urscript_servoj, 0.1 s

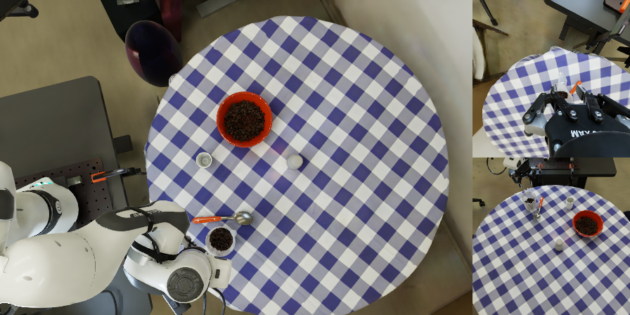R joints -12 9 -17 -151 8 159 -57, 371 -210 116, 0 0 -100, -35 94 0, 52. Camera 512 -52 1332, 1 6 -100, 97 -25 0
servoj([-0.2099, 0.1555, -0.2915, -2.6374, 0.1455, 2.7816, -0.9915])
rq_move(105)

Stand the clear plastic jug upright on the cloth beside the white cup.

servoj([-0.2123, 0.1945, -0.2853, -2.6031, 0.1580, 2.7811, -0.9920])
rq_move(103)
